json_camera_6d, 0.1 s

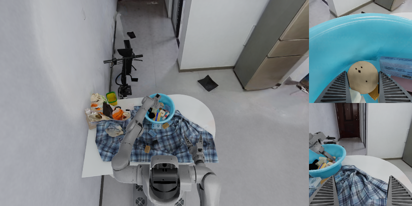R 306 267 1292, 0 -58 82, 100 1 1, 119. L 57 23 1650, 34 11 94, 80 50 -35, 71. Camera 1444, 0 -56 -83
{"right": {"position": [0.306, 0.267, 1.292], "rotation": [0.009, -0.817, -0.577, 1.000, 0.006, 0.008], "gripper": 0.119}, "left": {"position": [0.057, 0.023, 1.650], "rotation": [0.504, -0.860, -0.078, 0.796, 0.497, -0.346], "gripper": 0.071}}

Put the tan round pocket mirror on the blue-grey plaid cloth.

{"right": {"position": [0.306, 0.267, 1.292], "rotation": [0.009, -0.817, -0.577, 1.000, 0.006, 0.008], "gripper": 0.119}, "left": {"position": [0.061, 0.024, 1.647], "rotation": [0.499, -0.863, -0.082, 0.795, 0.493, -0.355], "gripper": 0.067}}
